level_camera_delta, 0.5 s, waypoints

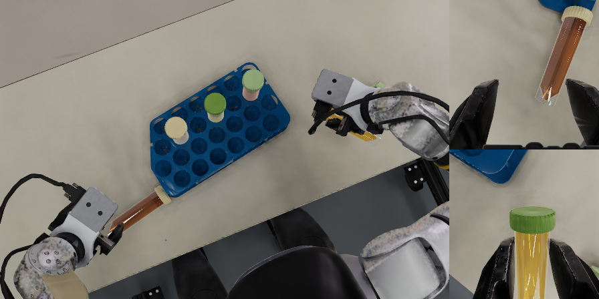R 185 782 183, -33 93 13, 41 2 91, 28. L -196 767 16, 19 88 44, 80 12 -59, 61. Camera 847, 0 99 16, 100 0 0

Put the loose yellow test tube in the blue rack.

R389448464515483548487 L521501502492509501493
